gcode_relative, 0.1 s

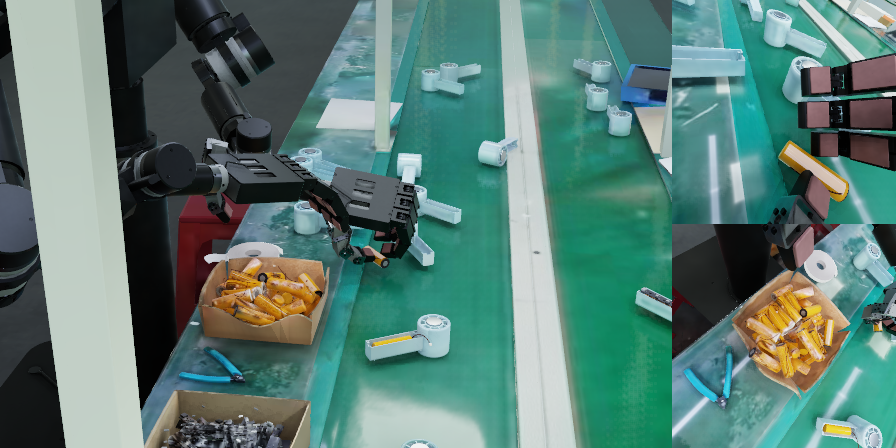R 285 -156 201, -26 91 -34, 81 1 -58, 117, tips -38 84 167, 67 210 227, 64 238 202, 63 257 170. L 500 97 27, 37 -49 -79, -76 -65 4, 16, tips -19 -100 155, -32 -127 146, -41 -131 109, -39 -149 84. Camera 656 -1761 949, -12 90 -42, 99 13 0

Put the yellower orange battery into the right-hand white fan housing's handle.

T2 G91 G1 X-18.0 Y6.2 Z-1.1 A0.1 B0.1 C-3.8 S14.6
